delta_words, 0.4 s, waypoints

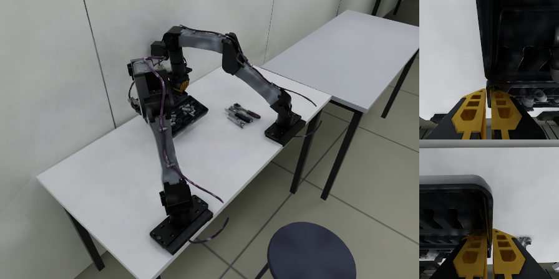R -123 745 1145, 7 100 -4, 65 -2 76, 4. L -209 761 926, 12 99 -8, 65 -2 76, 4. Camera 854, 0 67 74, 100 0 0

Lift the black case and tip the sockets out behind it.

R left 31 up 50 away 30 tipaway 17 cw 1 tipleft 20 close 4 L left 45 up 19 away 42 tipaway 18 cw 1 tipleft 22 close 4
